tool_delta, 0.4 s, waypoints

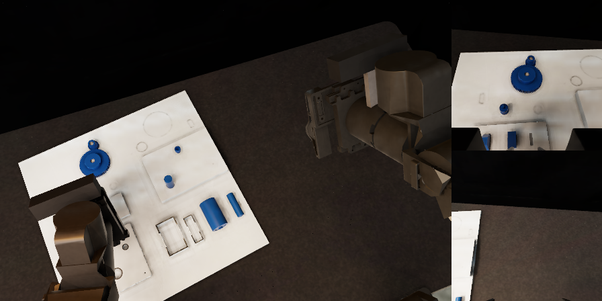R 173 536 262, -30 67 68, 91 -1 41, 73. L -213 686 146, -29 61 73, 92 -4 39, 26. Camera 756, 1 93 37, 100 -1 0

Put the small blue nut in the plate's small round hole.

R500500500500500500500 L535550507487487517499
